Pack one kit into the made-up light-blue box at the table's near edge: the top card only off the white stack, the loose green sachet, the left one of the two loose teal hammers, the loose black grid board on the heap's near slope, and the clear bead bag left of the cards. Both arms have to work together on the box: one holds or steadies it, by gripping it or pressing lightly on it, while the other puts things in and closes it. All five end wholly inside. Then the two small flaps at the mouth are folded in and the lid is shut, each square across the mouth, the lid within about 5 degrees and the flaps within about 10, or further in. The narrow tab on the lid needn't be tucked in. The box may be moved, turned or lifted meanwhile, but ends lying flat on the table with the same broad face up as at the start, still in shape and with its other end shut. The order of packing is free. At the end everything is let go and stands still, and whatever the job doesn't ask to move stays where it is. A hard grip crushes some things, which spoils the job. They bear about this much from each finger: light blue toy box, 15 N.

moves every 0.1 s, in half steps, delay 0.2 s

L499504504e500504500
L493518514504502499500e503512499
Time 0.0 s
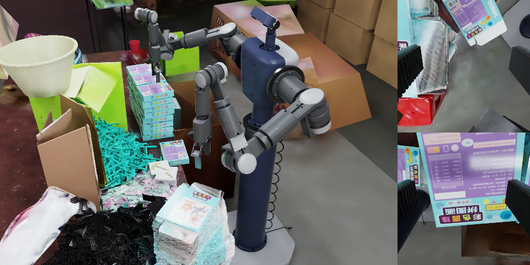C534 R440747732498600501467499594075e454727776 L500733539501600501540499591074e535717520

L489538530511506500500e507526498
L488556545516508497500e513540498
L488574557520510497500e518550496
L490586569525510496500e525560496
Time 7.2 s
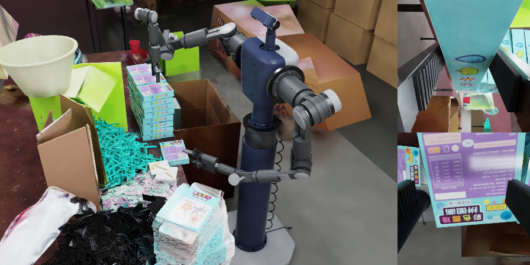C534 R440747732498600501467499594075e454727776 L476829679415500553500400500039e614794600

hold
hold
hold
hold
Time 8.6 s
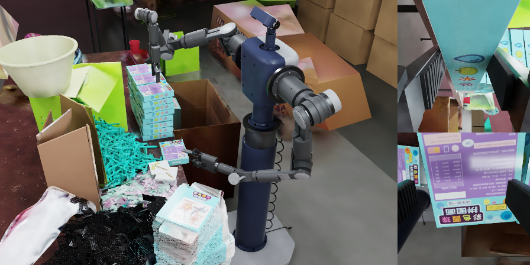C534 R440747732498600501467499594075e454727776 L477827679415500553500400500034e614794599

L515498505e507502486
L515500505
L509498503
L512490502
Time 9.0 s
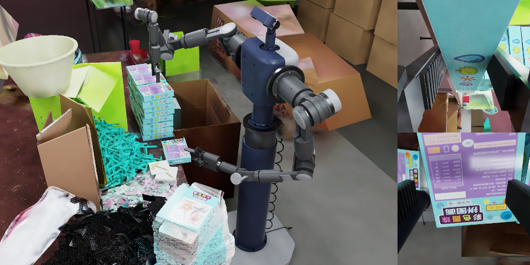C534 R440747732498600501467499594075e454727776 L479827680415500553500400500035e616794598

L518482504
L521482506
L520482505
L512490502
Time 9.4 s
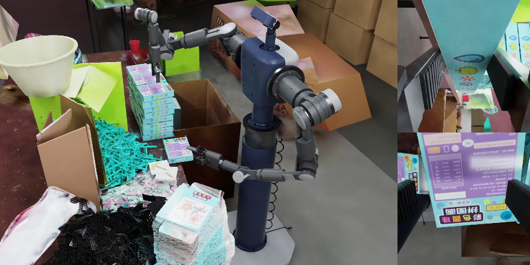C534 R440747732498600501467499594075e454727776 L482824681415500553500400500035e619794597

L506498500e500502489
L500500500e497502490
hold
hold
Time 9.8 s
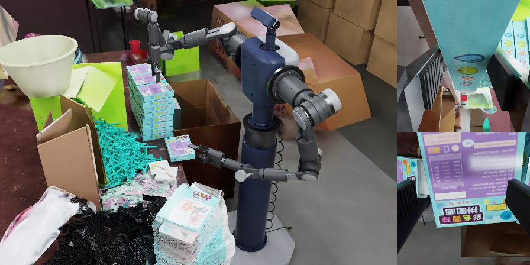C534 R440747732498600501467499594075e454727776 L484822681415500553500400500035e622794596

hold
hold
hold
L508502494502502501500e503500492
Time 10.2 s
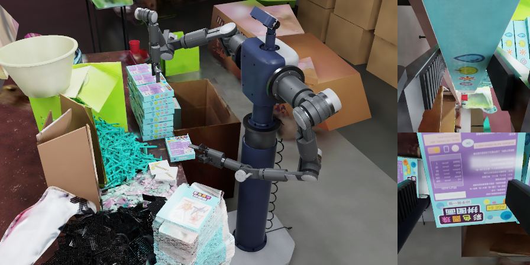C534 R440747732498600501467499594075e454727776 L484822681415500553500400500035e622794595

L526504482505504504500e514502479
L549508464507508509500e524502462
L571510449512512513500e533500450
L587512440512514513500e537498443
L593512436511516510500e539496440
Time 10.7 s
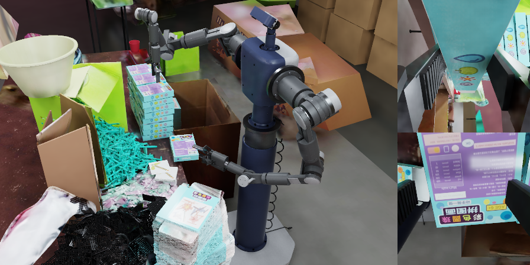C534 R440747732498600501467499594075e454727776 L492821677419491557506400493035e625794590

L592506438511516510500e533494444
L576506447507514509500e526494456
L546506466505508504500e516496474
L516504485e507498487
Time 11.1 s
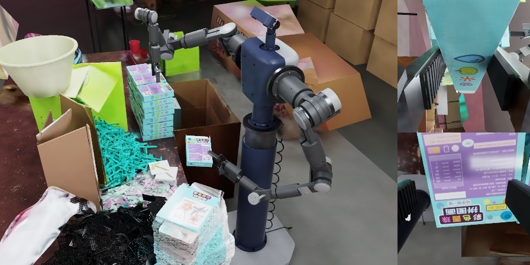C534 R440747732498600501467499594075e454727776 L511821665427478565514403482035e631793580

L503504497
hold
hold
hold
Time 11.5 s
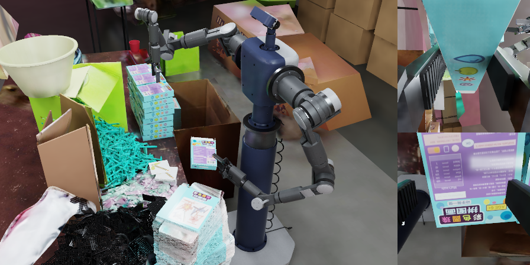C534 R440747732498600501467499594075e454727776 L515822662429476566514403480035e633793576

L504504495501502498500e499500496
L512518479508506496500e493502491
L521532454515508495500e482504485
L529544432518510492500e478504479
L535544415523512489500e476504477
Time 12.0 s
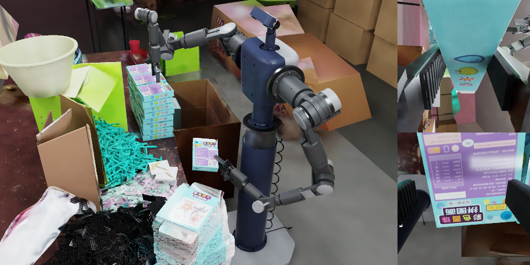C534 R440747732498600501467499594075e454727776 L518824659431474567511404475035e632793575

L536536405526510488500e475502476
L536524405526510488500e475502474
L537514414523508489500e478500477
L526508428518504492500e483500483
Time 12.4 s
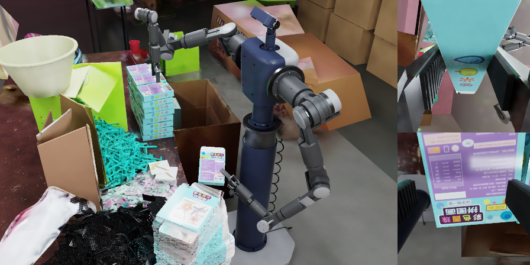C534 R440747732498600501467499594075e454727776 L526831641434466568501410456035e627793571

L516504457512502496500e486500491
L504502482e491500497
hold
hold
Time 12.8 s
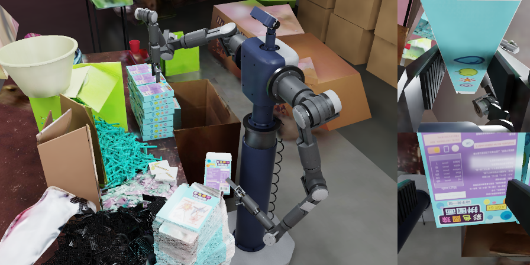C534 R440747732498600501467499594075e454727776 L532832629435462566495416446035e624793568

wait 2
R499504491500498500500e499502496
R499512468497492497500e498504487
R500524434493482495500e499508474
R503536403492476493500e500512460
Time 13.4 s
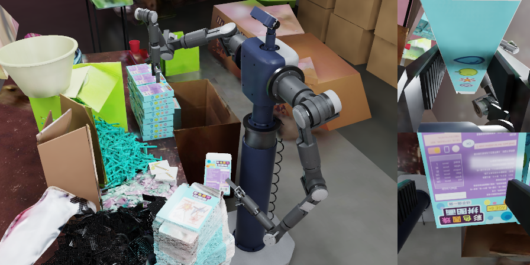C534 R440748731499600500466499594075e454727775 L532832628435462566495416446035e623794568

R510548378490470492500e500514447
R520560356488464492500e503516437
R532570339488460492500e505516427
R544578329488458492500e507516420
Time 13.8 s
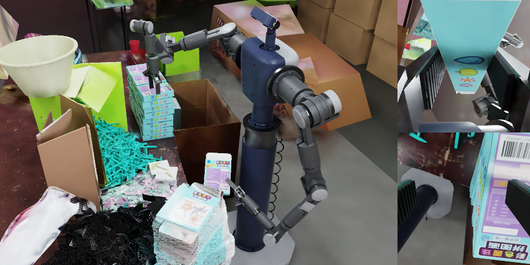C534 R441757708504600493449508585075e454729767 L532832628435462566495416446035e623794568

R556588325487458493500e513514417
R569596325487458495500e516514414
R576600330487458500500e521510412
R581602340488458504500e524506411
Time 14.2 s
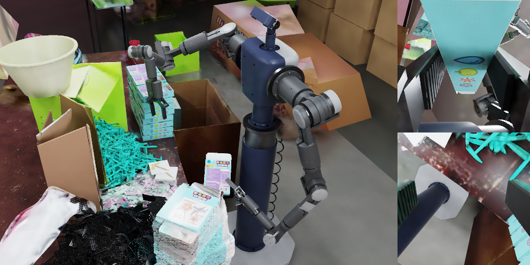C534 R451777666513598483423521561075e456733748 L532832628435462566495416446035e623794568

R582604353489458507500e527502412
R579606369492462510500e528500415
R572598383491464514500e531496420
R565590396490464516500e533496427
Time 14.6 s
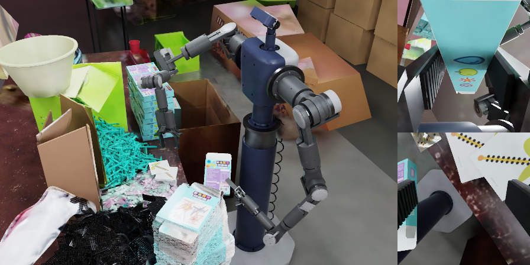C534 R465797637514597478409521536075e461734733 L532832628435462566495416446035e623794568

R553582411491468518500e532494433
R542568424491470518500e530494441
R531554437492474516500e526494450
R524542451495480515500e522494461
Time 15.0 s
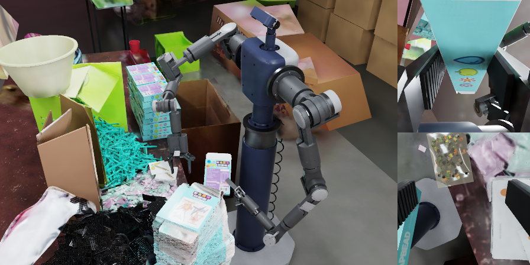C534 R478817613507596473401510507075e467733718 L532832628435462566495416446035e623794568

R517528466496486511500e517494470
R509516480498492506500e510496484
R502506494e505498493
hold
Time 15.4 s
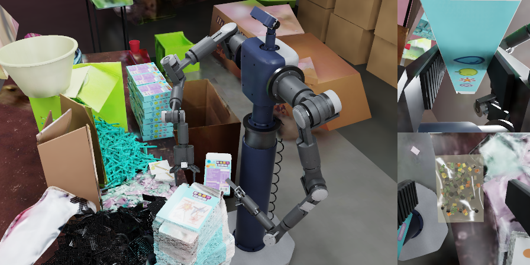C534 R481823605503595470400502497075e471732712 L532832628435462566495416446035e623794568

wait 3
R502512501
R504524499
R504528501500498500500
R506524502
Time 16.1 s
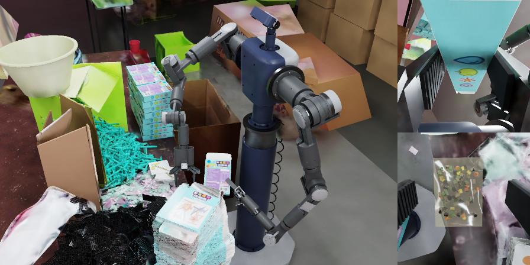C534 R480825605502595469400501496075e471732711 L532832628435462566495416446035e623794568

R504522501500498500494
R502522501500498500494
R501520503501500498493
R501512503e510520501
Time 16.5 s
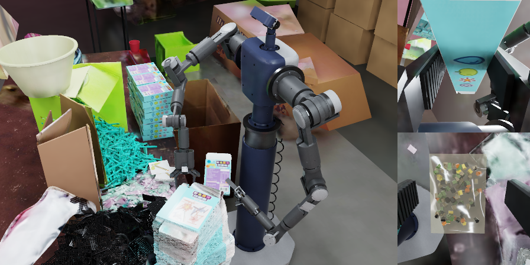C534 R481830605502595469400500494070e473735711 L532832628435462566495416446035e623794568

R500508500e508518503
R503508499
R502504501500500500494
R502502501500500500494
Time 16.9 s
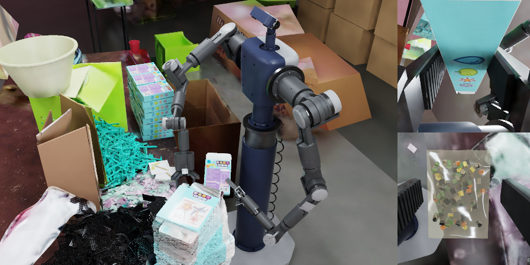C534 R481832605503595470400501494068e474738711 L532832628435462566495416446035e623794568

R500500500500500500488
R500500500500500500488
R500500500500502500489
R500500500500502500493
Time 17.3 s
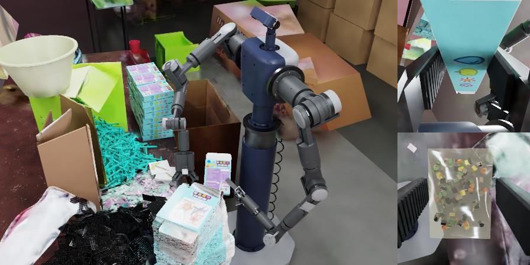C534 R481832605502595470400501494055e474738711 L532832628435462566495416446035e623794568

R499500502500500500494
R500500500500500500494
R500490500500500500504
R504476501
R504472501
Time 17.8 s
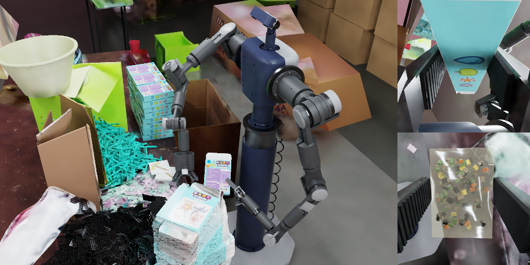C534 R481832605502595470400501494055e474738711 L532832628435462566495416446035e623794568

R502472501
R502472501
R500482500
R498494499e504508501
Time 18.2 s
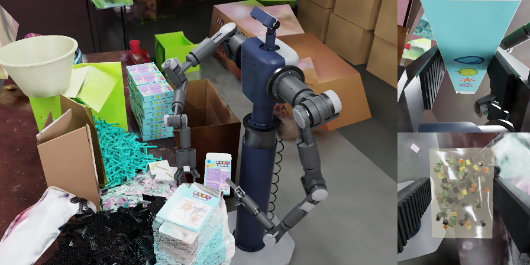C534 R483827605503595470400501494055e473736711 L532832628435462566495416446035e623794568

Re504510501
hold
hold
hold
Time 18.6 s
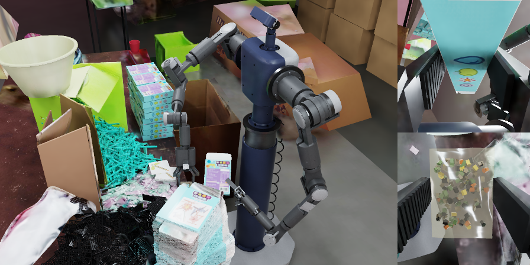C534 R482825604502595469400500494055e473736711 L532832628435462566495416446035e623794568

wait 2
R511496506503500499500e501498498
R538490520508502496500e501498496
R572482536512504491500e502496494
R599474557519506490500e503494492
R608470577524506492500e504492489
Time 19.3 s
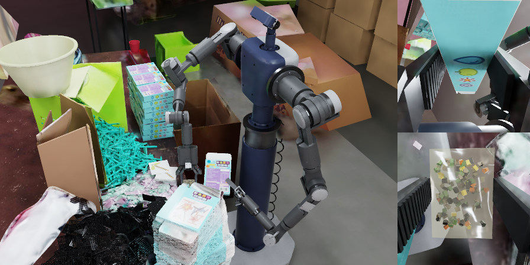C534 R488824609504596474400503496055e473736711 L532832628435462566495416446035e623794568

R609462592525506494500e504492489
R596460607528506499500e504492489
R579460611526504503500e504492489
R561460607524504509500e504492489
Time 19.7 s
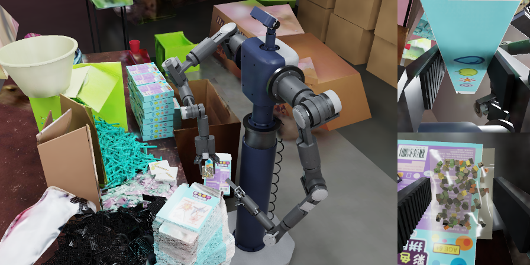C534 R513817631509599496401509506055e473734709 L532832628435462566495416446035e623794568

R541464593519504511500e506494489
R526472569514500509500e503496492
R513484541509500505500e501496496
R505494515e501498498
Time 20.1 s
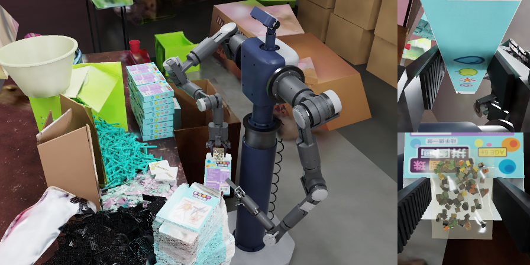C534 R522810650504599510401502510055e474733708 L532832628435462566495416446035e623794568

hold
hold
hold
hold
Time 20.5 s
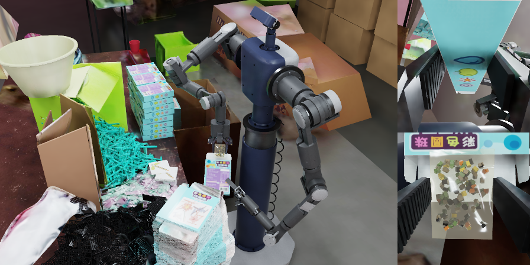C534 R523808653502599513401501511055e474733707 L532832628435462566495416446035e623794568

R504508508500500500490
R507516515
R508520520498498499490
R508520520498498499504
R506518519
R502522511500500500490
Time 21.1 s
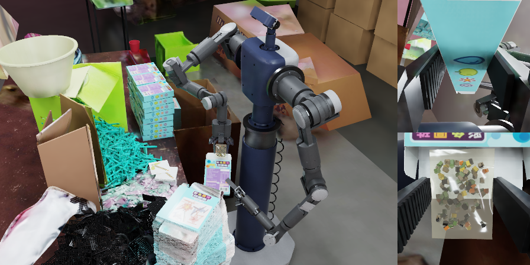C534 R525811657502599512400500509055e474735709 L532832628435462566495416446035e623794568

R501528504e507526509
R501516503501500498504e509524505
R505512493
R500514481500500500490
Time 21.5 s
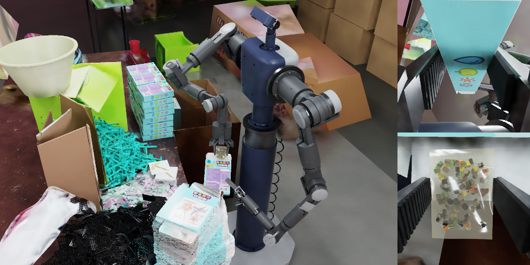C534 R526815658502599511400501509055e474738711 L532832628435462566495416446035e623794568

R499516478
R500516477
R499514480500500500504
R500510487
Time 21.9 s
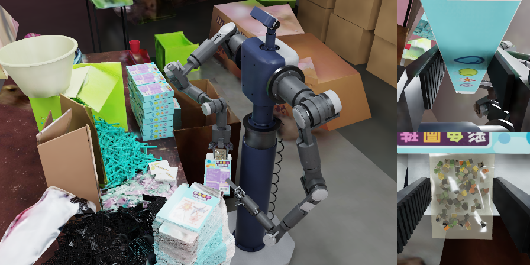C534 R525818655502599512400501509055e476740710 L532832628435462566495416446035e623794568

R503506492500500500490e514518497
R502504494e513518498
R506502496501500498514
R501500498500500500510
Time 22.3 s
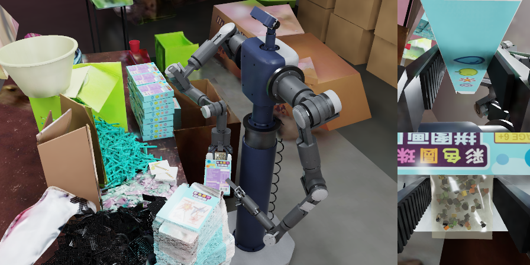C534 R524820652501599511400500509055e478741709 L532832628435462566495416446035e623794568

R500500500500500500507
hold
hold
hold
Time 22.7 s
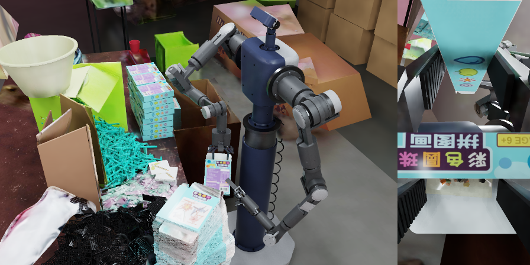C534 R524821652501599512400500509063e478742708 L532832628435462566495416446035e623794568

R500488500
R500476500
R499472497
R499472497
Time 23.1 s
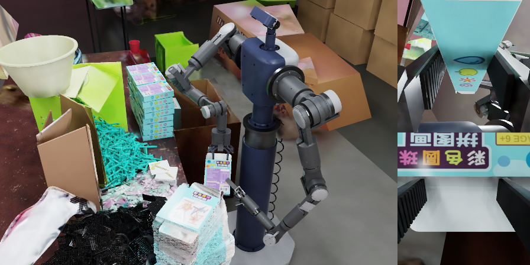C534 R525820652502599512400501509063e478742708 L532832628435462566495416446035e623794568

R499478497
R499478497500500500512
R501474498500500500512e504500495
R499480497500500500509e505504498
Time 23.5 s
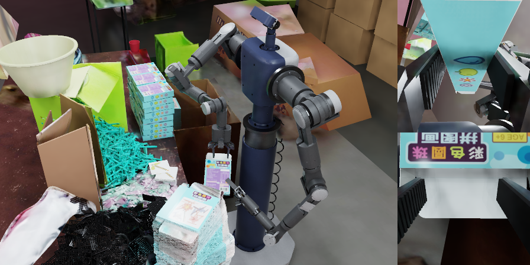C534 R525814652502599512400501509064e478740707 L532832628435462566495416446035e623794568

R503492497
hold
hold
hold
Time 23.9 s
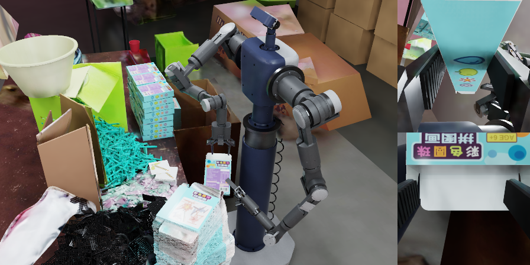C534 R524811651502599512400500510073e478739707 L532832628435462566495416446035e623793567

L512514490499502496500e503498492
L541548457498502489500e504496476
L571578421497500480500e503492461
L586584401496496475500e508490454
L582568406495496477500e507490456
L555540435497496484500e505492468
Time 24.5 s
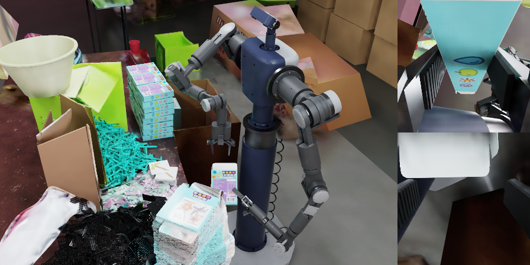C534 R524811651502599512400500510073e478739707 L542843617431469566486417446035e624793563

L521516471498498495500e500496487
L506504496
hold
hold
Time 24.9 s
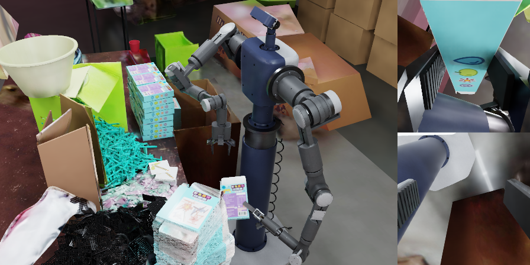C534 R524811651502599512400500510073e478739707 L552850606428477566479417448035e625791557

hold
R499504497497502501500e500502500
R494512487494506504500e503508503
R488522474491510507500e508516501
R482530462488512509500e512522502
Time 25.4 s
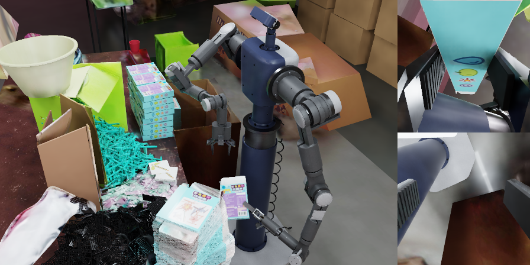C534 R524811650501599511401500511073e478740707 L552850606428477566479417448035e625791557

R478536454483516511500e515528505
R473538446480520514500e519534507
R468540440478522515500e523538506
R466538435473522516500e524540509
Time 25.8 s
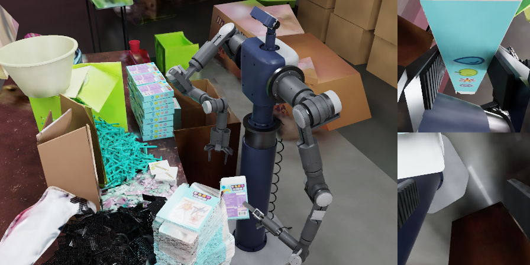C534 R519817641492600499403493522073e481745708 L552850606428477566479417448035e625791557

R466534435472522518500e526542509
R462528433471522517500e531542509
R464520434469520516500e532544511
R465514438469520516500e534542512
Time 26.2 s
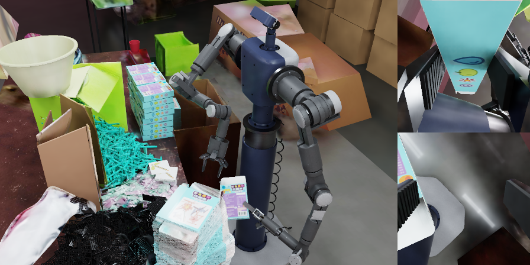C534 R510824625477595481410486541073e486753710 L552850606428477566479417448035e625791557

R470506442469518514500e536540511
R472498448471514515500e536538511
R474492453471514515500e535536510
R483490460474512512500e532532511
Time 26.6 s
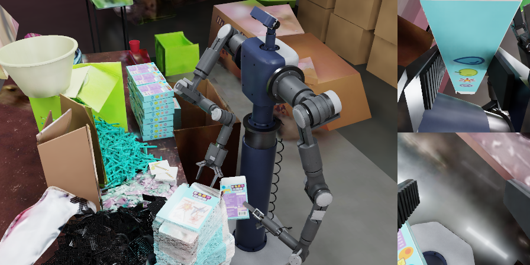C534 R501825611460584463419487557073e493762712 L552850606428477566479417448035e625791557

R487486466477508511500e530528511
R489484471480506510500e526524511
R493488478485504507500e521518507
R497490484488502504500e515512505
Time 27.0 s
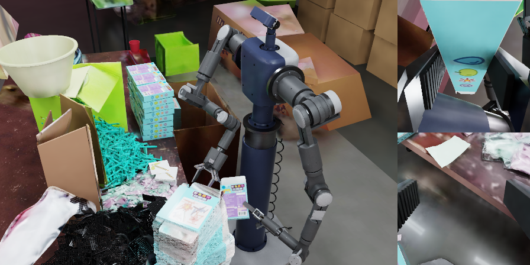C534 R496822602449571451425492566073e499768714 L552850606428477566479417448035e625791557

R501494492493502502500e509508503
R501500498e504502499
hold
hold
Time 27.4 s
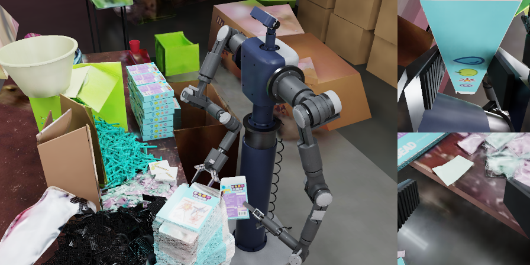C534 R495820599446565447427495568073e502770715 L552850606428477566479417448035e625791557

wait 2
R496500499499500502500e502502501
R486498493494504504500e505506504
R471496485487508506500e510510508
R460496481482508508500e512516515
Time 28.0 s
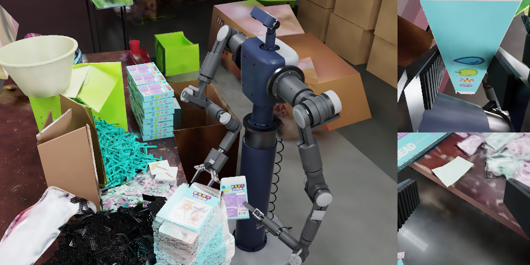C534 R494820598445564446427495568073e503771716 L552850606428477566479417448035e625791557

R452494481479508512500e517520519
R451494482476508513500e522524523
R453496483476506515500e525526524
R460498486478502515500e529526525
